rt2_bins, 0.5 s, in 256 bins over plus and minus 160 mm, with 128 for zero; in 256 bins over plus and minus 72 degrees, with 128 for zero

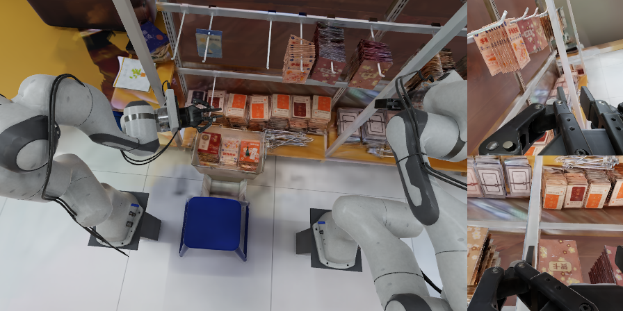R 348 -498 854, 49 2 -87, -3 100 0, 88. L 347 64 719, 26 -97 -2, -92 -24 -31, 23. Camera -159 -25 1583, 37 2 -93, 9 -100 1

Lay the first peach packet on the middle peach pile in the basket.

0 128 128 128 128 128 128 0 187 27 135 101 147 121 189
